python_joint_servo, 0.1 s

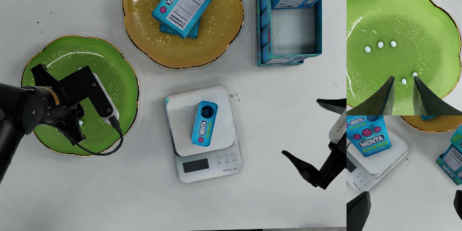R joints -20 73 -40 47 59 -98, 258 -241 158, 36 53 -77, 81 -59 -2, 99. L joints -17 99 -72 -7 62 48, 320 168 113, 4 -9 -99, -89 -46 0, 19. Camera 288 -29 805, 0 2 -100, -4 -100 -2
right.servo_j([-0.355, 1.275, -0.700, 0.823, 1.035, -1.714])
right.gripper.move(0.099)
left.servo_j([-0.297, 1.732, -1.256, -0.120, 1.084, 0.838])
left.gripper.move(0.019)

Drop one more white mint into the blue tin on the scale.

right.gripper.move(0.100)
left.servo_j([-0.233, 1.761, -1.190, -0.102, 1.030, 0.933])
left.gripper.move(0.020)
